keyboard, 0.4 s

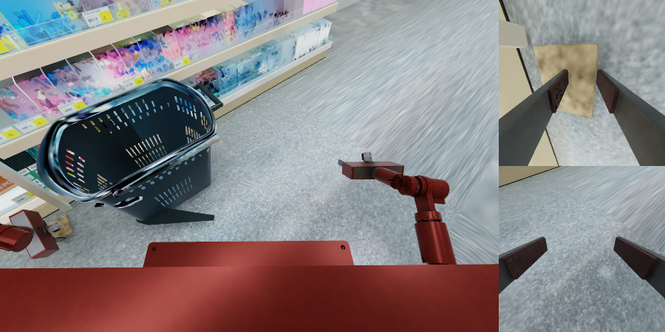R 407 691 490, 1 68 73, 100 -2 1, 94. L -755 859 256, -22 94 26, 60 33 -73, 38. Base. Camera 882, 0 83 56, 100 0 0

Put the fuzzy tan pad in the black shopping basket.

L> a41 r1 w15 q1 x2
